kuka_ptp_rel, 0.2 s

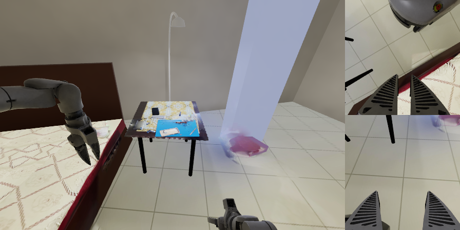R joints -68 0 0 -102 1 -55 0, 414 -231 -217, 47 1 -88, -1 -100 -1, 119. L joints -48 71 109 -86 1 -21 -78, 503 403 137, 0 0 -100, -81 59 0, 30. Base. Camera 40 26 643, 87 0 -49, 1 -100 0

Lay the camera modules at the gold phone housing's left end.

L: GRIP(30.3)
SET_base({forward 9.4, left 2.6, turn_left -0.60})
